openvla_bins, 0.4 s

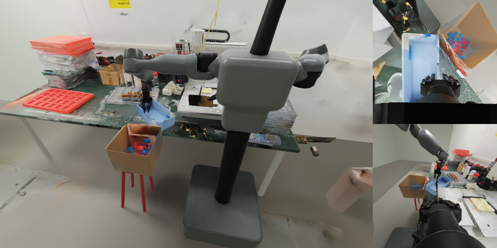R 150 -164 1156, -83 30 48, 16 -69 71, 7. L -306 -93 1326, -10 87 48, -75 25 -62, 32. Camera 828, 0 -79 -61

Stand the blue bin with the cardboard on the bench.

128 128 128 128 128 128 0 126 150 141 128 128 128 96
